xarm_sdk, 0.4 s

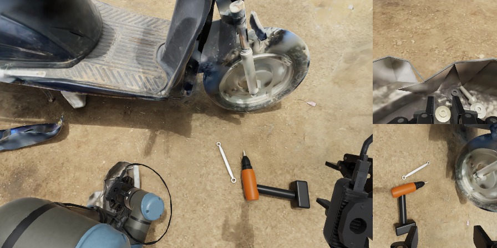R 378 -354 587, 49 1 -87, 86 -16 48, 69. L 425 227 62, 28 69 -67, 92 -38 -1, 24. Camera 304 -87 1008, 41 1 -91, 3 -100 0
right.set_servo_cartesian([378.1, -353.7, 587.2, 151.1, -4.7, 82.2])
right.set_gripper_position(665)
left.set_servo_cartesian([425.0, 226.6, 62.2, -179.5, -48.0, 67.1])
left.set_gripper_position(234)

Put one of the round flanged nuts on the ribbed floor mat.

right.set_servo_cartesian([378.1, -353.8, 587.3, 151.2, -4.7, 82.2])
right.set_gripper_position(662)
left.set_servo_cartesian([425.5, 226.6, 57.1, -179.4, -47.9, 66.9])
left.set_gripper_position(238)
